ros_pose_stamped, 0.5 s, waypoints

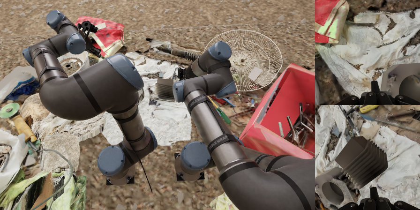R 356 -153 235, 22 36 -90, -75 -53 -40, 0. L 581 278 239, 25 -27 -93, -54 -84 10, 0. Camera -188 -23 984, 50 -1 -87, -6 -100 -2
right_pose: {position: {x: 0.3555, y: -0.1529, z: 0.2353}, orientation: {x: -0.874, y: 0.434, z: -0.020, w: 0.219}}
right_gripper: {position: 0.0002}
left_pose: {position: {x: 0.5809, y: 0.2782, z: 0.2390}, orientation: {x: 0.945, y: -0.266, z: 0.162, w: 0.099}}
left_gripper: {position: 0.0003}

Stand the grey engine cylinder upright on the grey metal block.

right_pose: {position: {x: 0.3660, y: -0.1659, z: 0.2167}, orientation: {x: -0.853, y: 0.463, z: 0.001, w: 0.242}}
right_gripper: {position: 0.0000}
left_pose: {position: {x: 0.5661, y: 0.2446, z: 0.2293}, orientation: {x: 0.919, y: -0.329, z: 0.186, w: 0.112}}
left_gripper: {position: 0.0000}
